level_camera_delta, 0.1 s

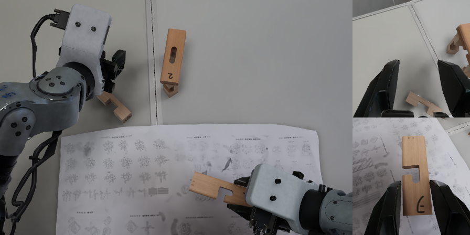R 86 610 86, -71 66 26, 34 1 94, 28. L -102 591 297, 23 65 72, 95 2 -32, 42. Camera 708, 0 95 31, 100 0 0

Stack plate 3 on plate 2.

R493495512500516501472 L467500501500509498501
